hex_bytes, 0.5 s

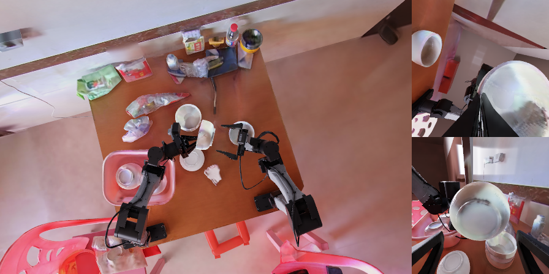R 54 1203 77, -98 -6 19, 19 -1 98, 94. L -36 1250 78, 93 1 37, -14 -92 37, 4. Camera 1461, -1 100 7, 100 1 0

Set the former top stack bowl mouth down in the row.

7E184295289C87280506C7FB7FF8008037F7801FFF
